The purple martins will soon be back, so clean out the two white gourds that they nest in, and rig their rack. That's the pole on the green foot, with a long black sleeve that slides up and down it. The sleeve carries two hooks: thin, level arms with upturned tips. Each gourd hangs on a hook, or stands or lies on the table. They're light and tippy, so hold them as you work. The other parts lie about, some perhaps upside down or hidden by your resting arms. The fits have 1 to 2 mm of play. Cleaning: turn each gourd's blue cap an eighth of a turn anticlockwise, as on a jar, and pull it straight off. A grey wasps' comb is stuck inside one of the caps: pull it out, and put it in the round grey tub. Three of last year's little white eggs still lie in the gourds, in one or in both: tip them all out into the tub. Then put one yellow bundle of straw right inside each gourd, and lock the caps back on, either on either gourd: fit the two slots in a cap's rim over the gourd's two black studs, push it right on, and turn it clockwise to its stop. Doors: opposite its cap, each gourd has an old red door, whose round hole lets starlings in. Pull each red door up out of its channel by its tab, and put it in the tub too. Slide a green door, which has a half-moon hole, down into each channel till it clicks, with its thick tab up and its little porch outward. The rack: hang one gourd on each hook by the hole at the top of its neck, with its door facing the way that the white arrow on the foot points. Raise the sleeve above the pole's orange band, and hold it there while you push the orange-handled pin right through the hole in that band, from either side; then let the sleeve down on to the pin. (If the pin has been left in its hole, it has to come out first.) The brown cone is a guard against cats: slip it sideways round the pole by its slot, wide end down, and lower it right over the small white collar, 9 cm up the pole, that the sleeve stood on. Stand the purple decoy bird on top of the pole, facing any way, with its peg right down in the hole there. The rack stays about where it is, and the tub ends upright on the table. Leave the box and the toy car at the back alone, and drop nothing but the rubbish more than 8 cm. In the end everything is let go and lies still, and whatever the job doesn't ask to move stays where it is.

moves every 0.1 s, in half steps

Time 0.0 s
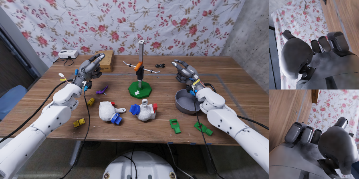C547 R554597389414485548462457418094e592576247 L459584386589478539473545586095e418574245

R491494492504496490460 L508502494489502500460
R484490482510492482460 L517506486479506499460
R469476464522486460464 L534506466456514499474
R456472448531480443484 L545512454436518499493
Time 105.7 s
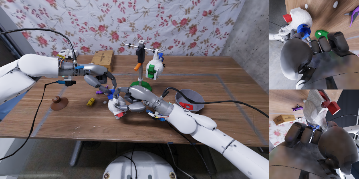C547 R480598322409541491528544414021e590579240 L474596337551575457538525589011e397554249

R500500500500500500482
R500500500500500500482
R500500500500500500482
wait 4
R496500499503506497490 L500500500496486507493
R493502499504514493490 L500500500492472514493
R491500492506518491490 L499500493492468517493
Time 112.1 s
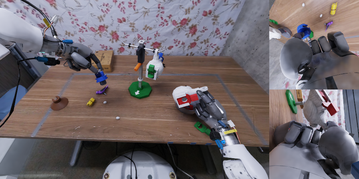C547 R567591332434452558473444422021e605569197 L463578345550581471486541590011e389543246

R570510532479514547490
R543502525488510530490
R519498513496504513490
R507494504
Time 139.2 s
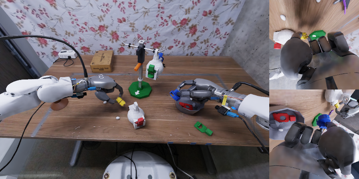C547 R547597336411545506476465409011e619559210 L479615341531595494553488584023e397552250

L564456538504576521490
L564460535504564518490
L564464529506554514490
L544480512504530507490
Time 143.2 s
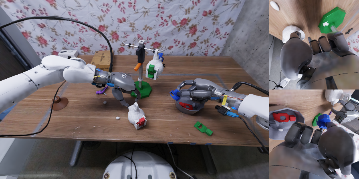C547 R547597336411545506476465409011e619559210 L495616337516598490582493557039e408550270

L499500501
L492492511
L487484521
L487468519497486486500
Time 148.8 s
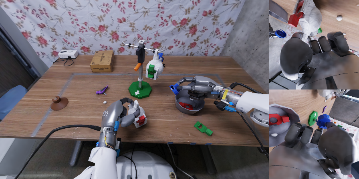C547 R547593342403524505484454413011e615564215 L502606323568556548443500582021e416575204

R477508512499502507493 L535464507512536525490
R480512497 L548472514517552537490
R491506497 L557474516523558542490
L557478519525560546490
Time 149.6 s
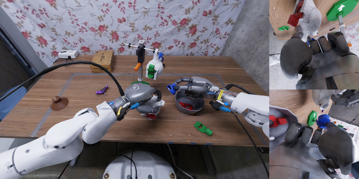C547 R545595342403523505484453413011e613566216 L525602323552585512528470591021e402563240

L553472532523554539490
L541470529520538528490
L530472524514526517490
L514486514506512508490
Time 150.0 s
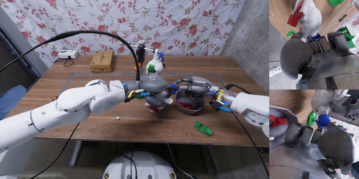C547 R544595342403523505484453413011e613566216 L532599326538592510555469578021e405560255

L504490510
L501494504
hold
hold
R494502497501498499493
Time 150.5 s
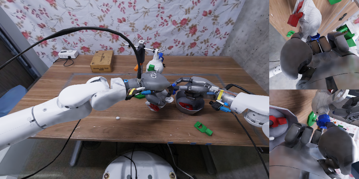C547 R544595342403523505484453413011e613566216 L532599327538592510556469577021e406559257

R490506493501496496493
R491506494
R491506497
R490508496
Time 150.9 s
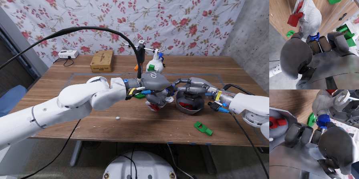C547 R542596341403525504485454412011e613566216 L532598327538592510556469577021e406559257

R490506496
R490506496
R490510496
R490510496
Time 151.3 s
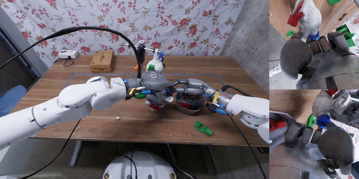C547 R541597341403525504485454412011e613567216 L532599327538592510555469577021e406559257

R490510496
R490510496
R490508496
R494504497
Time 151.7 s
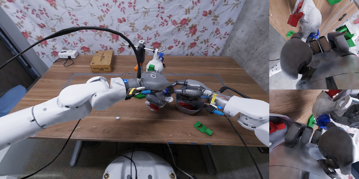C547 R539598341403525504485455412011e612567216 L532599328538592510555469577021e406559257

R500500500
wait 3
R500500500490510496493 L504502499507496501490
R500500500477518492493 L506504497513490504490
R497500497473520490493 L508508491513488504490
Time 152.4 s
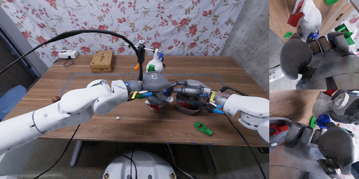C547 R539599341405529510476446419011e613567216 L532599328535592517553465578021e406561255

R497500497474520489493 L508508491513488504490
R497498497474520489493 L507506493513488504490
R497494500474520492493 L508504494513488504490
R497494503474520492493 L507504496513488504490
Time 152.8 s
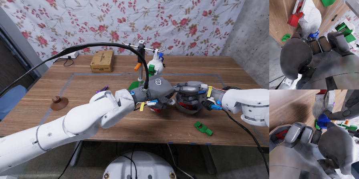C547 R540600341409538517461434436011e610569220 L534601326530591528548460578021e408565251

R496492504476520490493 L507504499514488503490
R494490506476522490493 L506504500516488504490
R494490506474522492493 L506504500516486504490
R493488507486512497493e492498554 L503500503509490503490
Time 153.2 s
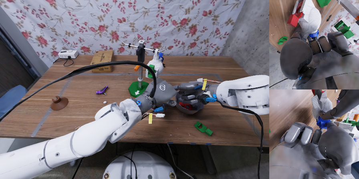C547 R540599341415547523448428454010e602574231 L535601326524588540543453577021e412569248

R496494504e506492525
R496498501
R496500499
R496500499 L499504499
R496500499 L499504499
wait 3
R499500499500500500530
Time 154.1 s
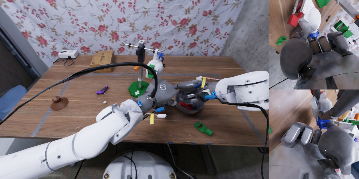C547 R540599341415548523447427456012e603574234 L535601327524588541543453577021e412570247

R499500499500500500530
R499500499500500500520
R504500501
R506500503
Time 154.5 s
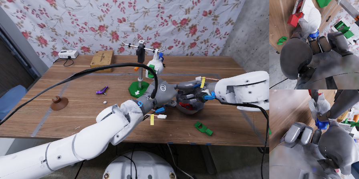C547 R539599341415547522448427456034e603573234 L535602326524588540543453577021e412570247

R506500503
R506500503
R506500503
R506498503503500500500
R510494504504496501500e548466491
R517492503506494503500e565452488
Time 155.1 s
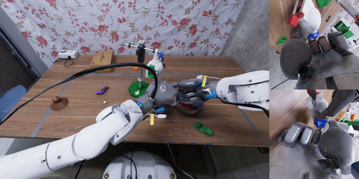C547 R539596342413545522450427452034e607570233 L535602326524588540543453577021e412569247

R537490505511490500500
R542484505516486501500
R537494502510490501500 L459508505483502503490
R524506496503496500500 L418514509466504506490
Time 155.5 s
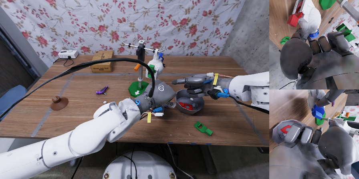C547 R545593344411541520455431443034e618560227 L532604325524592530545462581021e409567248

R484500482524486493500 L382490535453494499490
R453488471547474487500e529464445 L373466549445484491490
R423498441554464482500 L372450556439476485490
R419510432556462480500 L370446558438474484490
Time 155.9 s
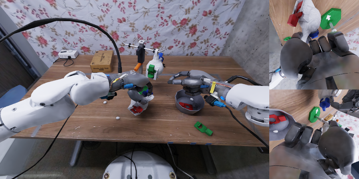C547 R536587341412543521462463416034e623556220 L509599330532594491534498594021e397554250

R416508434558460478500 L381458573449474475490
R420508441556460477500 L388470589460474469490
R429504455556460474500 L408496594474478463490
R432498470555460473500 L423510596484480462490
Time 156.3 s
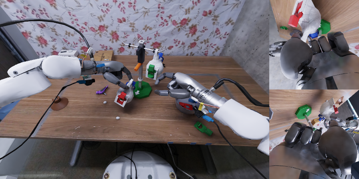C547 R520585330415551515487508401034e623554219 L491594346555579474523515596021e394549251

R436496482552460467500 L457512558491488477490
R436492491552462461500 L485510521497496494490
R439490499549462456500 L504496501
R439488505548462451500 L504498499
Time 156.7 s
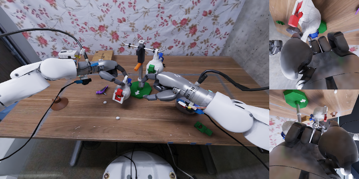C547 R508586327429569514521540411034e622555230 L487595351561575475520516597021e396551252

R442486513548464449500
R439486516546464447500
R437482516545462446500
R435478515545462446500
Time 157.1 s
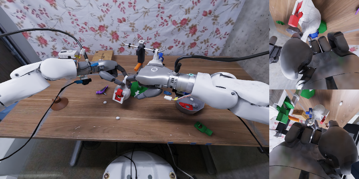C547 R497587328456587523560547436034e618556247 L487596351561575474520516597021e396551252

R434476516545462446500
R432478515545462446500
R445492522535472461500
R458508526524482476500
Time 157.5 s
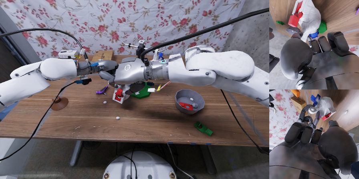C547 R486587331478589539585537463034e608555264 L487596351561575474520516597021e396551252

R479522519510492487500
R489522511
R497514509
R499508501
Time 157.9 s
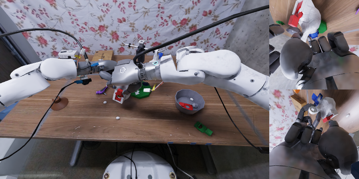C547 R484590333481589541587535466034e605555268 L487596351561575474520516597021e396551252

hold
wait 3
R499518504496502496500
R494532509494504492500
R492532511496504493500
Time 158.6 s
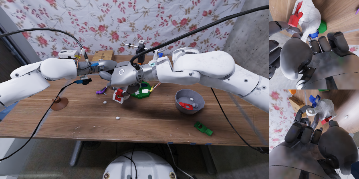C547 R483594334484591539588531464034e603556269 L487596351561575474520516597021e396551252

R492526511
R496522510
R499518507
R499512504
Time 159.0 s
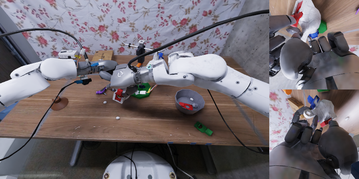C547 R482597336485591539588530463034e601557269 L487596351561575474520516597021e396551252

R499510504
R499506501
hold
hold
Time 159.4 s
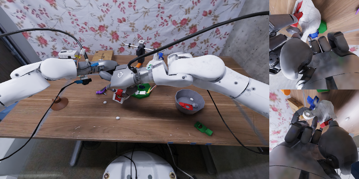C547 R482598336485591539588530463034e601557269 L487596351561575474520516597021e396551252

hold
R500502500500500500464
R500502500500500500464
R501502499500500500484
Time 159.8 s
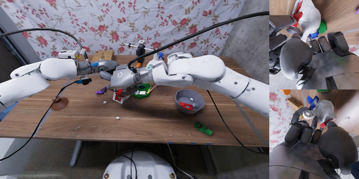C547 R482598336485591539588530463019e601557269 L487596351561575474520516597021e396551253

R501502499500500500484
R500500500500500500484
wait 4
R503494500
R503488500
R503486500
R501484501
R501480501503500500490 L497502503
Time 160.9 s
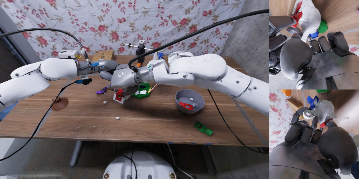C547 R483597336486591539588530463019e601557270 L488595350561575474521516596021e396551253

R501480501 L497502503
R500500500500500500490 L496502501
R500500500
hold
